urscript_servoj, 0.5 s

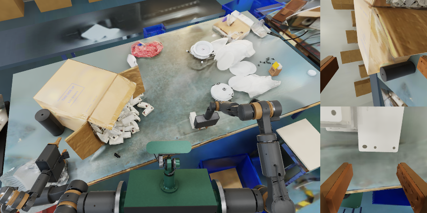R joints 55 95 91 77 4 35 -9, 488 -249 66, 7 1 -100, 19 -98 0, 40. L joints -87 -11 -26 -144 76 -97 -134, 250 497 368, 94 0 -35, -35 1 -94, 72. Camera -121 19 1216, 57 1 -82, -1 -100 -2
servoj([0.9590, 1.6666, 1.5815, 1.3443, 0.0667, 0.6149, -0.1568]) # right
rq_move(113) # right
servoj([-1.5261, -0.1931, -0.4559, -2.5138, 1.3259, -1.6988, -2.3323]) # left
rq_move(0) # left

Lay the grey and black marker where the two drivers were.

servoj([1.0138, 1.6853, 1.5938, 1.3608, 0.0694, 0.6420, -0.1404]) # right
rq_move(136) # right
